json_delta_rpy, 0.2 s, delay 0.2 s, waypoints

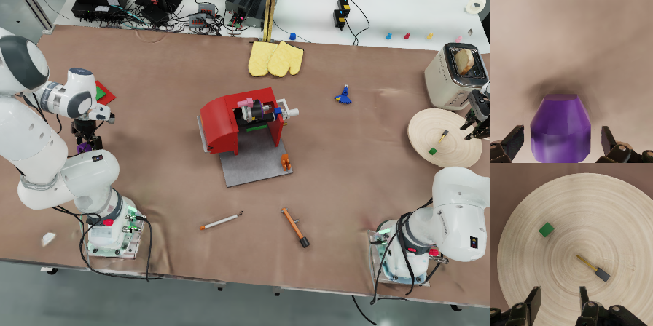R 416 -799 125, -8 10 -99, 99 7 -8, 44. L 248 710 37, -40 24 -89, -49 -87 -1, 85. Camera -283 28 1110, 44 3 -90, 9 -100 1

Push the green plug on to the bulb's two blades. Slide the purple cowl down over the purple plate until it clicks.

{"right": {"position": {"x": 0.9, "y": 39.4, "z": -20.9}, "rotation": {"roll": -5.3, "pitch": -3.3, "yaw": 21.4}, "grip": 0.52}, "left": {"position": {"x": 1.9, "y": 1.6, "z": 2.7}, "rotation": {"roll": 0.5, "pitch": 0.1, "yaw": -0.1}}}
